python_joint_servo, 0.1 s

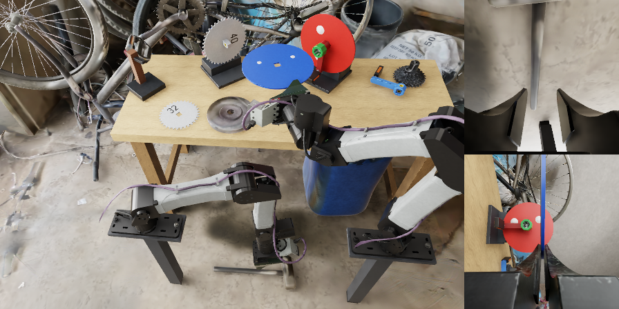R joints 62 80 41 39 42 -91, 304 -60 735, 94 34 0, -1 1 100, 4. L joints -74 176 84 8 10 8, 61 13 106, -14 -14 -98, -98 -11 16, 42. Camera -410 -17 1332, 61 12 -78, 12 -99 -6
right.servo_j([1.078, 1.401, 0.724, 0.686, 0.727, -1.581])
right.gripper.move(0.004)
left.servo_j([-1.297, 3.079, 1.466, 0.138, 0.172, 0.139])
left.gripper.move(0.042)

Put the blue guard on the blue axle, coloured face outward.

right.servo_j([0.913, 1.277, 0.626, 0.662, 0.306, -1.586])
right.gripper.move(0.000)
left.servo_j([-1.215, 2.703, 1.094, 0.403, 0.260, 0.028])
